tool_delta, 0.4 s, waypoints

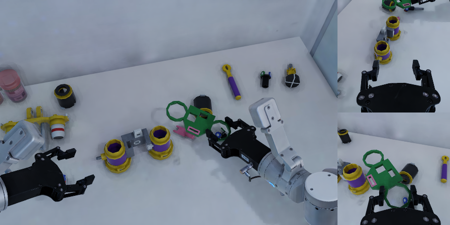R 115 653 376, -54 37 75, 82 2 58, 48. L -168 584 257, 67 52 52, 62 -2 -78, 60. Camera 744, 0 84 54, 100 0 0

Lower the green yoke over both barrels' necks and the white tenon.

R529458522530498483456 L501502500499500500501
